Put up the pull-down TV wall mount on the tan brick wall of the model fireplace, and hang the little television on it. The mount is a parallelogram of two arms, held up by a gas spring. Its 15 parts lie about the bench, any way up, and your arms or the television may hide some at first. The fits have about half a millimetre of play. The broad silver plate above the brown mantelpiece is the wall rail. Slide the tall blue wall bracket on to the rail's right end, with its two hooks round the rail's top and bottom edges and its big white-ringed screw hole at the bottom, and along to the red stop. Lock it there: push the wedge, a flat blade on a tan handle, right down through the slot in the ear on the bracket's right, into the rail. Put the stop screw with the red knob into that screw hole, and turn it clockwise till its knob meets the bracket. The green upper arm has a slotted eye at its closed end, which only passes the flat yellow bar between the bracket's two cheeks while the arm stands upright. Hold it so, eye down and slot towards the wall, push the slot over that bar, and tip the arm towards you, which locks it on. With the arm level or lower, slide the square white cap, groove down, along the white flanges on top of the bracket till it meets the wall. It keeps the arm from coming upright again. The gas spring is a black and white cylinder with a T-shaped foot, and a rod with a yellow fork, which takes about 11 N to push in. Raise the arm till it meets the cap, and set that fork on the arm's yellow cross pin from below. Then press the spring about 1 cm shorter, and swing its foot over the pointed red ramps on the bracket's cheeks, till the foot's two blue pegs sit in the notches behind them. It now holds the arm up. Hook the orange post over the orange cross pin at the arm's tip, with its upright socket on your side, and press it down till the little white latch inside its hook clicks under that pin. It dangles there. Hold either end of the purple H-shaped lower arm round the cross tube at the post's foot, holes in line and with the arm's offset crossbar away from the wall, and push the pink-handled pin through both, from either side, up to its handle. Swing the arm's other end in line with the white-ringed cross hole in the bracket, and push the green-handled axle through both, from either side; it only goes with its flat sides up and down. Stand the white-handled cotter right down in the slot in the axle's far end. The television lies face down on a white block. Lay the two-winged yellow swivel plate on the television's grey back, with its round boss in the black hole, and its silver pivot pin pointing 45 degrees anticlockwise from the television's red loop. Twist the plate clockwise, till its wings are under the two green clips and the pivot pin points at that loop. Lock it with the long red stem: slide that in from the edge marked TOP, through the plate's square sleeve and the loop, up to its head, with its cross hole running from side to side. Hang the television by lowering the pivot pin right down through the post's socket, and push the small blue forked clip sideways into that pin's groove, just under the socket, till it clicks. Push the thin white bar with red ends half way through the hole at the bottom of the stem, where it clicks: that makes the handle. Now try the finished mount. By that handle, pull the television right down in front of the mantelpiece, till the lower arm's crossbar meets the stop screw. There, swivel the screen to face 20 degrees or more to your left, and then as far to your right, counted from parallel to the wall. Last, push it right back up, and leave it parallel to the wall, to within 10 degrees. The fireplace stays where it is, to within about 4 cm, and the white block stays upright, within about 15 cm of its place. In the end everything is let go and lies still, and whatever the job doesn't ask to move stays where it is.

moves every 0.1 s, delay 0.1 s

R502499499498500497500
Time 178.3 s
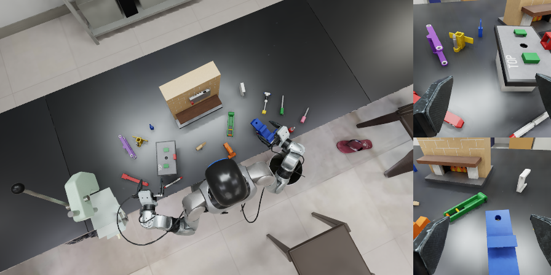C578 R563767320430527566570508571083e577774255 L436771261494528596600497507083e479778210

R504498499495500493500
R507501498491499488500
R510504497488500484500e530471495
R512512496485500481500e531466494
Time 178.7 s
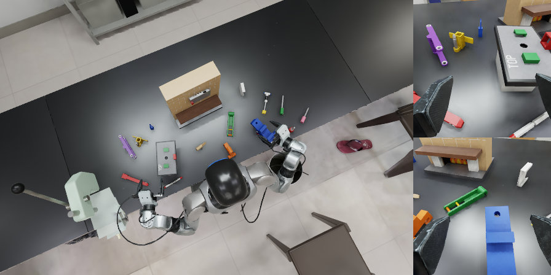C578 R565767319432539563569506572083e582770256 L436771261494528596600497507083e479778210

R509516495483499481500
R509520497485499482479
R511523497487500482479
R512524498489501484488
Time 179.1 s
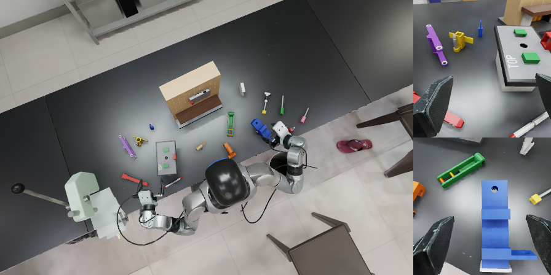C578 R567773318443565551568503573069e591759256 L436771261494528596600497507083e479778210

R511523498490501486500
R509520499492501489500
R509517499494501490500
R508512500496502493500e504491501
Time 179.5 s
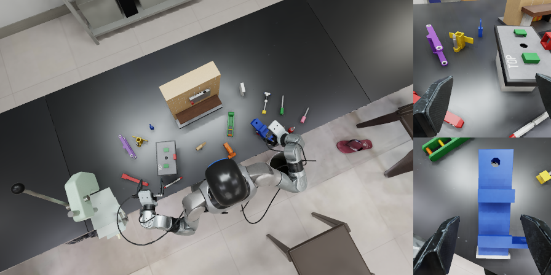C578 R569780317453578541568502574062e594755257 L436771261494528596600497507083e479778210

R507509501498502494500
R505504501
R503501501
R503499501
